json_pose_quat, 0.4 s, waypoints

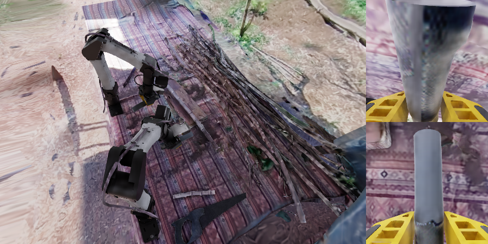R 237 -95 77, 46 4 -88, 7 -100 0, 28. L 177 212 51, -25 -6 -97, 28 -96 -1, 30. Camera 96 -508 881, 22 51 -83, 92 -39 0
{"right": {"position": [0.237, -0.095, 0.077], "rotation": [0.011, -0.970, -0.035, -0.240], "gripper": 0.028}, "left": {"position": [0.177, 0.212, 0.051], "rotation": [0.012, 0.982, 0.142, -0.127], "gripper": 0.030}}

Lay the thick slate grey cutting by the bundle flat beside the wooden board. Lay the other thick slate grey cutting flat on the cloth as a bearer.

{"right": {"position": [0.239, -0.072, 0.024], "rotation": [0.013, -0.969, -0.078, -0.235], "gripper": 0.000}, "left": {"position": [0.194, 0.223, 0.016], "rotation": [0.010, 0.990, 0.073, -0.123], "gripper": 0.000}}
